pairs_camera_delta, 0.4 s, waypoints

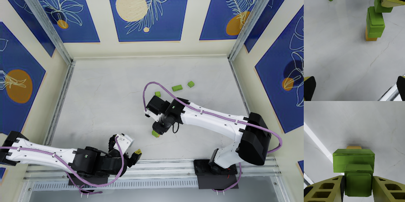R 41 124 780, -18 37 91, 60 -69 40, 31. L -98 201 734, 49 -24 84, 79 52 -31, 92. Camera 851, -1 -51 -86

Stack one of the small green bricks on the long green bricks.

R: position x=-10 y=+2 z=+8 rotation rx=+0.8 ry=-1.8 rz=-0.1 grip=-13 | L: position x=+0 y=+0 z=+0 rotation rx=+0.1 ry=+0.0 rz=+0.0 grip=+1
